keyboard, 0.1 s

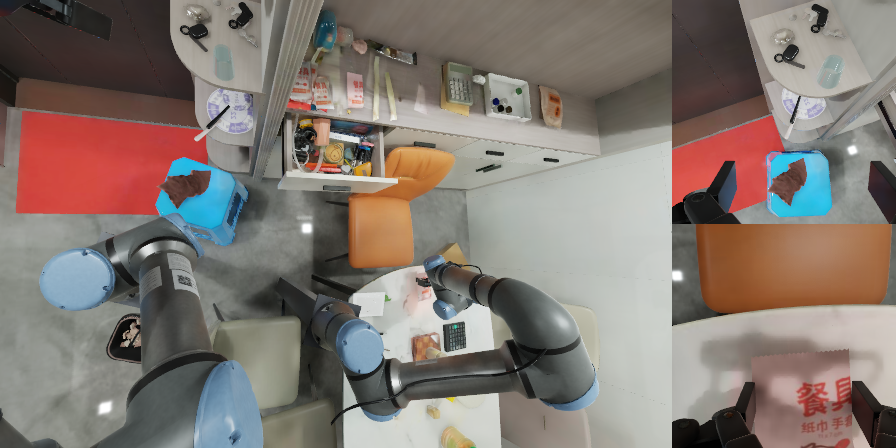R 809 1043 -144, 0 100 6, 100 0 2, 65. L -224 440 322, 15 87 47, 95 0 -31, 88. Camera 1086, 34 94 9, 94 -34 0

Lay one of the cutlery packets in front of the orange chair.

R> f6 x20
